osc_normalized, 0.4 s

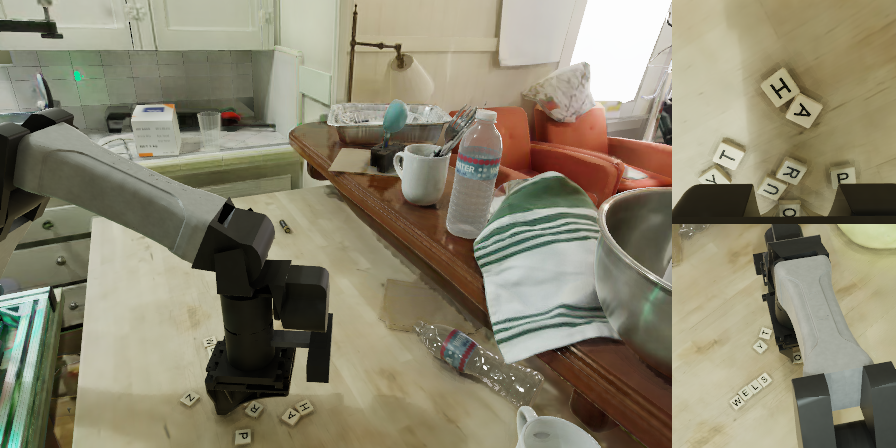R 329 -190 12, 1 0 -100, -47 -88 0, 17. Camera 282 -590 482, 40 79 -46, 90 -44 4

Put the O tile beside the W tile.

[0.030, -0.010, 0.228, -0.081, -0.148, -0.010, 0.78]
